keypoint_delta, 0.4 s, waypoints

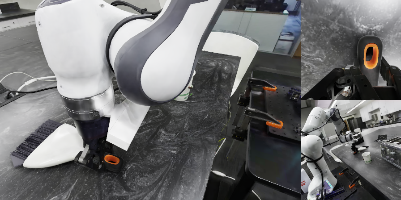R -109 368 254, 1 100 0, -31 0 -95, 37. Camera 385, 0 59 81, 100 0 0

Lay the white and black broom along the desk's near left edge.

R522466489482501467516500534
